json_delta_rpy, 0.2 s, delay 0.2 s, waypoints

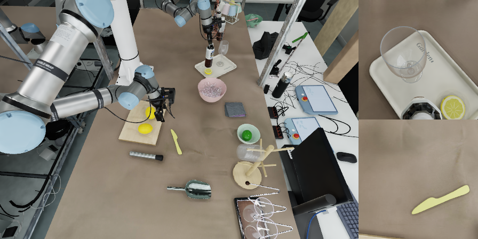R 308 -520 205, 20 -1 -98, -2 -100 0, 88. L 589 171 202, 29 0 -96, -2 -100 -1, 33. Camera 442 -1123 1026, -5 58 -82, 100 7 -1

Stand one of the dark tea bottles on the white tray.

{"right": {"position": {"x": -0.1, "y": -0.3, "z": -0.1}, "rotation": {"roll": 0.2, "pitch": 0.3, "yaw": 0.2}, "grip": 0.99}, "left": {"position": {"x": 0.1, "y": 0.5, "z": -0.8}, "rotation": {"roll": -0.2, "pitch": 0.1, "yaw": 0.1}, "grip": 0.68}}
